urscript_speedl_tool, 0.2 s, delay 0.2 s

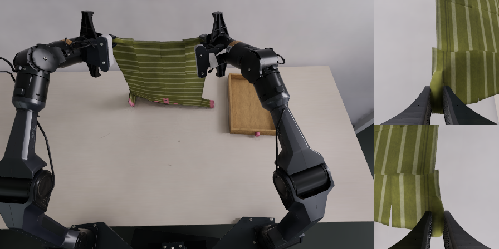R 43 479 515, -47 42 78, -12 -90 42, 12. L -220 473 510, 43 47 77, -11 87 -47, 12. Camera 887, -1 89 46, 100 1 0

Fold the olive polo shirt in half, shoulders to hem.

speedl(in_tool([0.049, -0.117, -0.064, 0.34, -0.02, 0.10]), a=5) # right
rq_move(255) # right
speedl(in_tool([0.042, 0.121, -0.057, -0.29, -0.03, -0.10]), a=5) # left
rq_move(255) # left
